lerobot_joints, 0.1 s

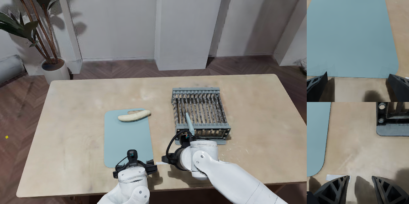R joints -68 -51 43 -105 97 39 -54, 436 -100 38, 46 23 -86, 11 -97 -20, 31. L joints 89 -80 -52 -107 -55 37 64, 419 49 34, 66 2 -75, 12 -99 8, 80. Camera 10 7 864, 66 -3 -75, -2 -100 2
{"right_j1.pos": -67.9, "right_j2.pos": -51.3, "right_j3.pos": 43.1, "right_j4.pos": -105.5, "right_j5.pos": 96.9, "right_j6.pos": 39.3, "right_j7.pos": -53.9, "right_grip.pos": 35, "left_j1.pos": 89.0, "left_j2.pos": -80.2, "left_j3.pos": -51.9, "left_j4.pos": -106.5, "left_j5.pos": -54.5, "left_j6.pos": 36.6, "left_j7.pos": 64.3, "left_grip.pos": 90}

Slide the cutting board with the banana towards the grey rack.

{"right_j1.pos": -62.9, "right_j2.pos": -58.6, "right_j3.pos": 41.9, "right_j4.pos": -100.5, "right_j5.pos": 97.7, "right_j6.pos": 40.7, "right_j7.pos": -57.6, "right_grip.pos": 34, "left_j1.pos": 87.9, "left_j2.pos": -77.9, "left_j3.pos": -58.7, "left_j4.pos": -109.1, "left_j5.pos": -61.5, "left_j6.pos": 43.2, "left_j7.pos": 63.2, "left_grip.pos": 68}
